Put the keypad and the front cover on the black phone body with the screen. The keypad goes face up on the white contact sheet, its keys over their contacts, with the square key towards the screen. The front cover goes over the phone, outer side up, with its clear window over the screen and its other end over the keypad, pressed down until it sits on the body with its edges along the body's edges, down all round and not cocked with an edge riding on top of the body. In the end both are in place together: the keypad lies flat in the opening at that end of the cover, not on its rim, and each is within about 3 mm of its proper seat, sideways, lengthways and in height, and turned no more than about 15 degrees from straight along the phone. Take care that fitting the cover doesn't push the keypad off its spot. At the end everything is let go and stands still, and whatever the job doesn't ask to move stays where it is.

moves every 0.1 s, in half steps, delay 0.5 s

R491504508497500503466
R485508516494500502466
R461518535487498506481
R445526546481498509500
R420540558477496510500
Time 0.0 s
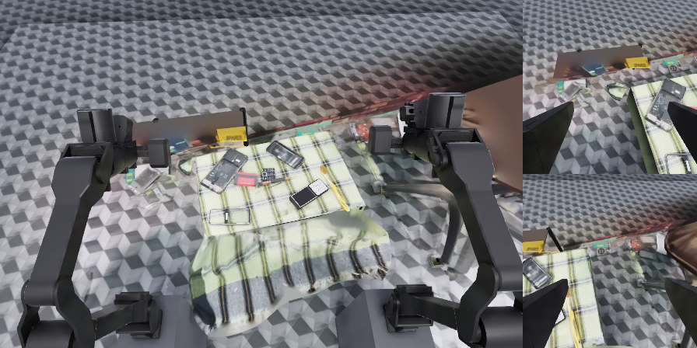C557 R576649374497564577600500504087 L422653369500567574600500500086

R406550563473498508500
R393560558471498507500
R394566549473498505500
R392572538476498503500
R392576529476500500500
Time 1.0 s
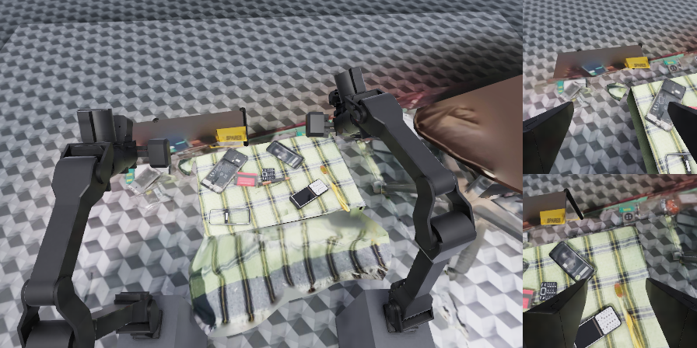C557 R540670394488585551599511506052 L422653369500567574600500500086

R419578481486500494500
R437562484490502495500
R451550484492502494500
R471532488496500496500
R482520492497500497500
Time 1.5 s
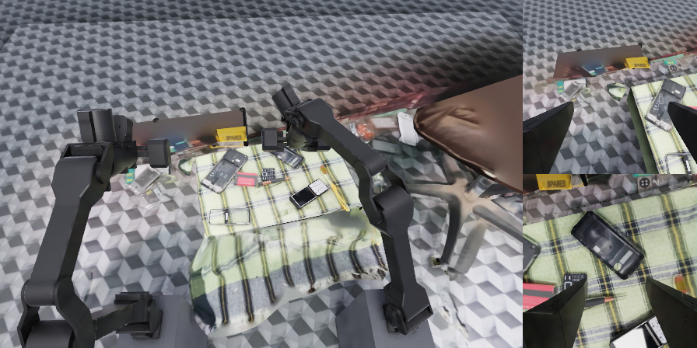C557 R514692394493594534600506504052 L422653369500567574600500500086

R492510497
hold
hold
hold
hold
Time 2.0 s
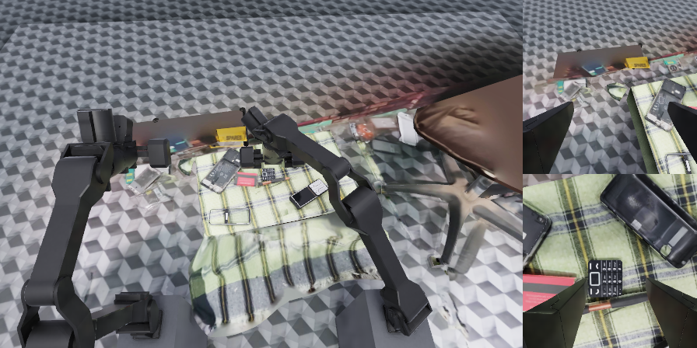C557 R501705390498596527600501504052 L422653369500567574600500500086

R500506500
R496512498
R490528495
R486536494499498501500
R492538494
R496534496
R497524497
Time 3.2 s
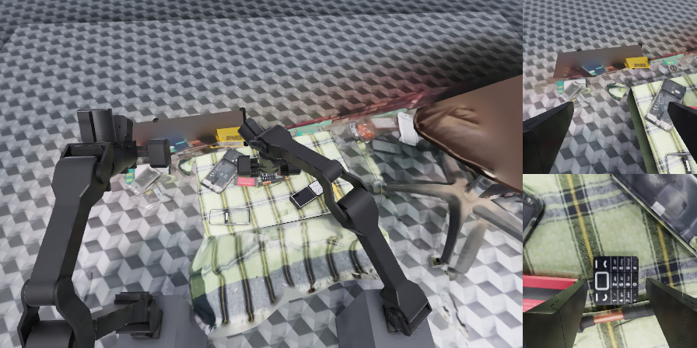C557 R499715388498597526600501504052 L422653369500567574600500500086

hold
R499504499
hold
R500502500500500500480
R500502500500500500480
R501504499500500500490
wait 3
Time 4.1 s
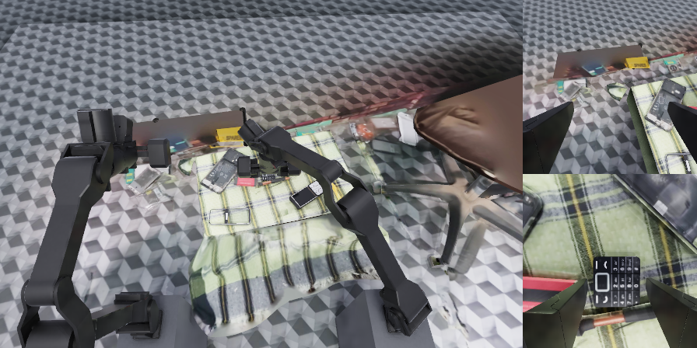C557 R499715389498596527600501504047 L422653369500567574600500500086

R499500499500498500506
hold
hold
hold
hold
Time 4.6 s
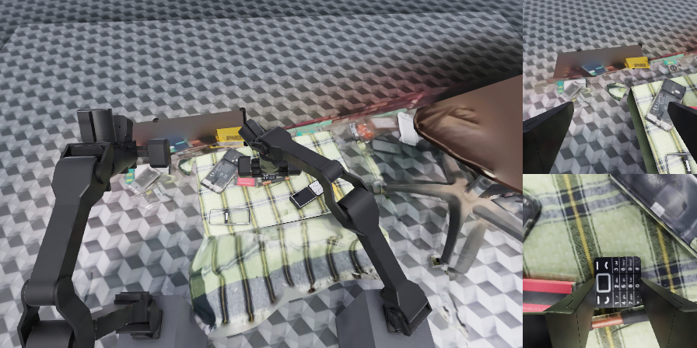C557 R499715389498596527600501504036 L422653369500567574600500500086

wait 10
R499496499
R497488500
R497472500
R499456501
R515442502500496500500
R531434499500490500500
R567450494499476499500
R593470487499466499500
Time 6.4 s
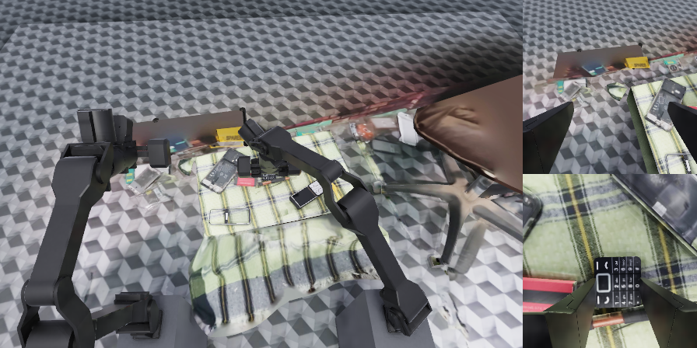C557 R498715389498596526600501505036 L422653369500567574600500500086

R611492471500460500500
R616502459501458499500
R603508451503462500500
R589512447504466502500
R567512451506474500500
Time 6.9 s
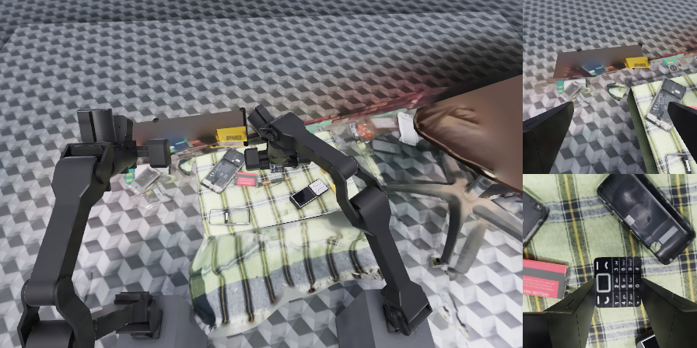C557 R507703388495597525599501516036 L422653369500567574600500500086

R553510461506480500500
R531506472503486500500
R521504481503492500500
R507498493
hold
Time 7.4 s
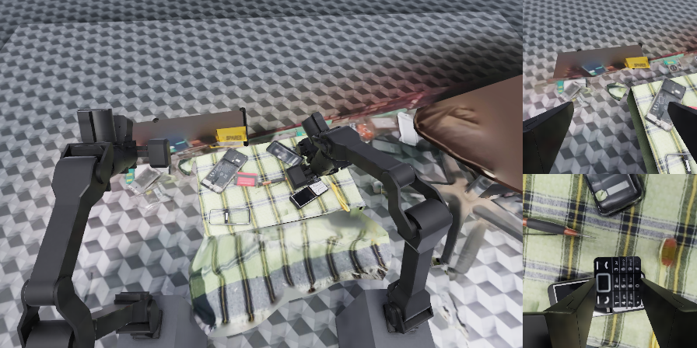C557 R532704377486597522588502547036 L422653369500567574600500500086

R501496501
R501496501
R500496500
hold
hold
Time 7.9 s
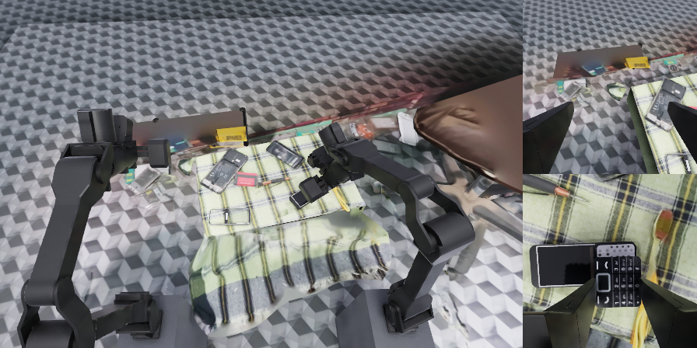C557 R538706371484596523584501554036 L422653369500567574600500500086

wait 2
R498502504
R497506505
R492516512500498500500
R491524516
R492524515499498499500
R494522511
R497516505
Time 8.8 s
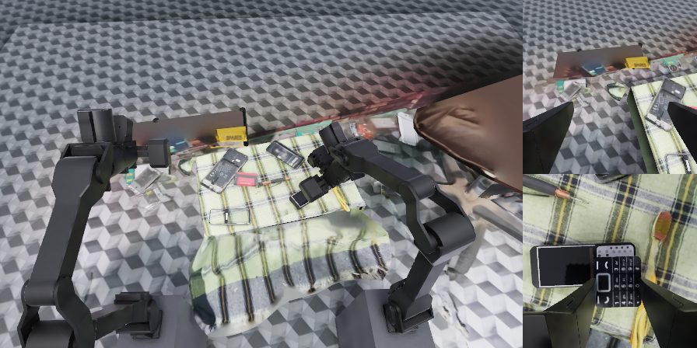C557 R538705372484596523584501555036 L422653369500567574600500500086

R500512503
R500506500
R501504499
hold
hold
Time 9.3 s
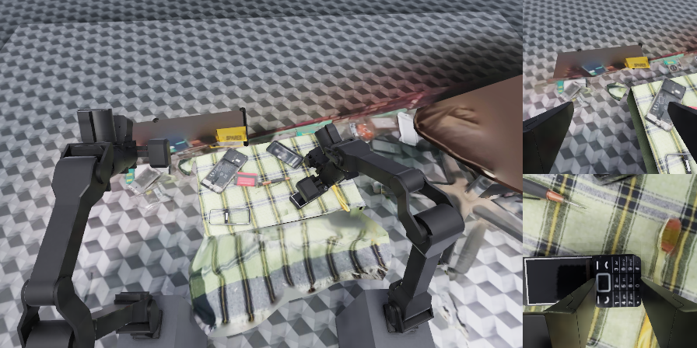C557 R537710375484596522583501555036 L422653369500567574600500500086

hold
hold
R500500500500498500515
R500500500500498500515
R499500501500500500509
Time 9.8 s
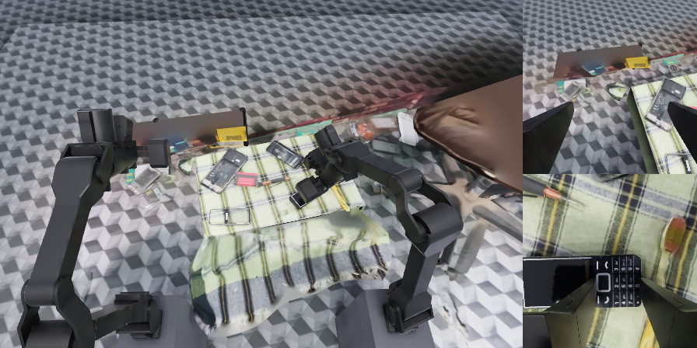C557 R537712374484596522583501555036 L422653369500567574600500500086

hold
hold
hold
hold
hold
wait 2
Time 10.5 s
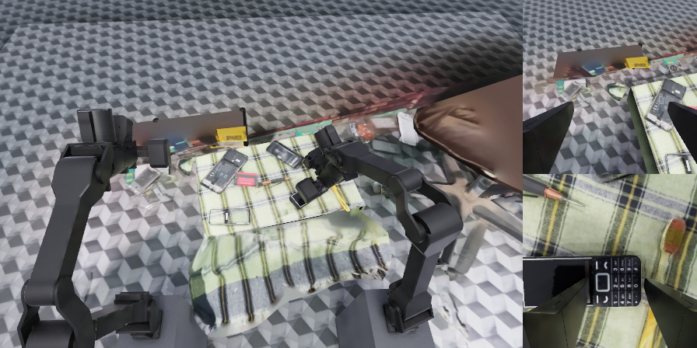C557 R537712375484596522583501556050 L422653369500567574600500500086

hold
R500488500500500500516
R500476503500500500516
R486456502500494500508
R472442501500488500500
R428452497500470497500
R394472495499456496500
R375488486499448496500
R374492478497448497500
R376498469497450497500
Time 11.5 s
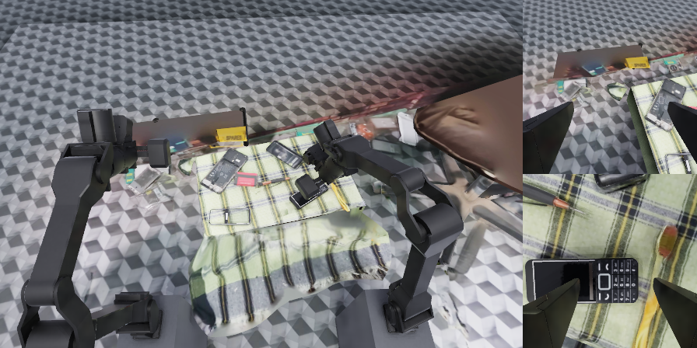C557 R535706375484596522582501558066 L422653369500567574600500500086

R378500462499450496500
R383506449499450496500
R386506441499450496500
R400508439500456497500
R414508443500460497500
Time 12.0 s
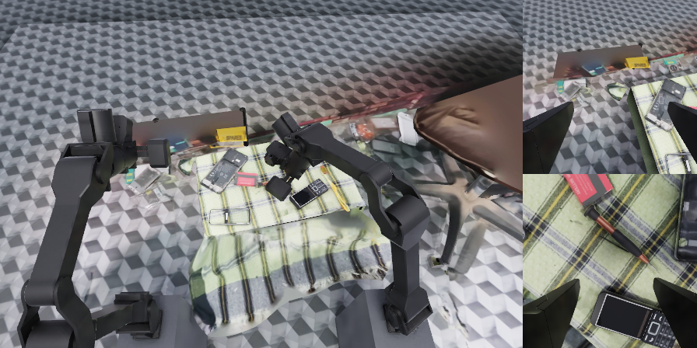C557 R508701372479597513554500584066 L422653369500567574600500500086

R435506451499470499500
R449504457499476499500
R469506471499484499500
R480502480500488500500
R491502492
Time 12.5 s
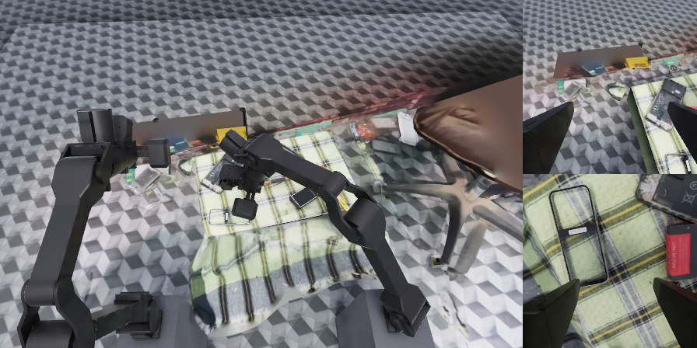C557 R480703359479598503515500599066 L422653369500567574600500500086

hold
hold
hold
R500506500
R500510500
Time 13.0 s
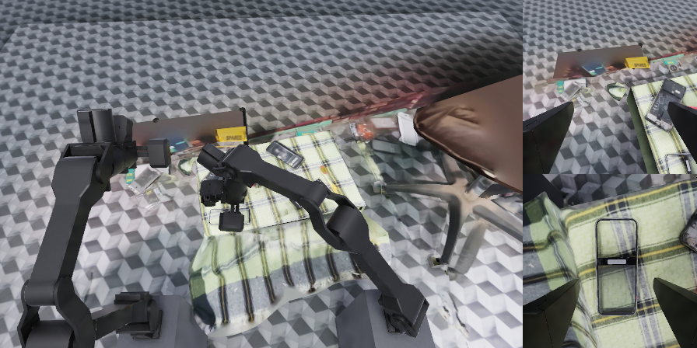C557 R470704351480598498499501600066 L422653369500567574600500500086

R499522501
R498532504
R500538503
R500536503
R500530500
R499522501
R500516500
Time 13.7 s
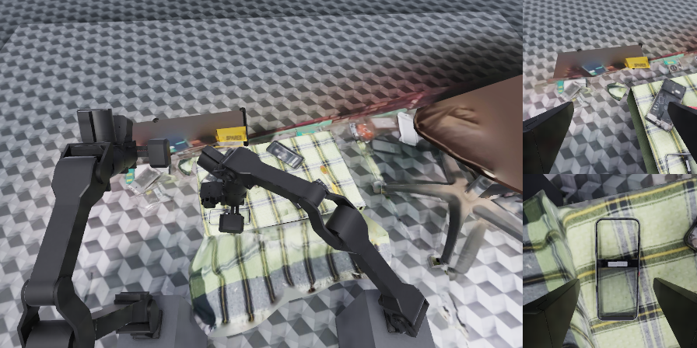C557 R470707351480598498498501600066 L422653369500567574600500500086

R500510500
R500506500
hold
hold
hold
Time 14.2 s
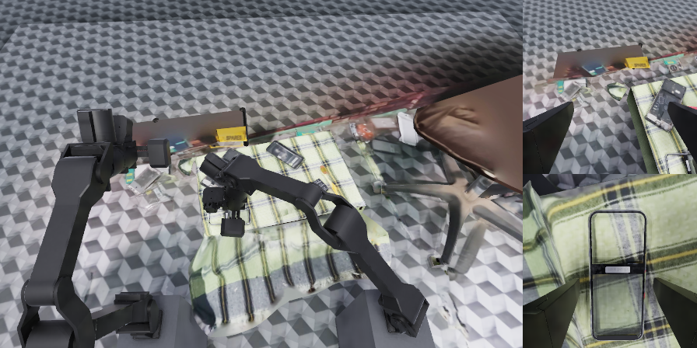C557 R470714351480598498498501600066 L422653369500567574600500500086

hold
R501500499500500500476
R501502499500500500476
R500498500500500500488
R500498500500500500494
R499498499500500500494
R500500500500500500494
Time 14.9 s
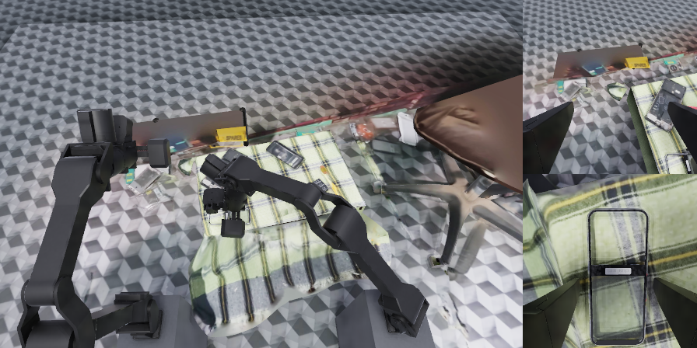C557 R470715351480598498498501600060 L422653369500567574600500500086

R499498501500500500504
hold
hold
hold
hold
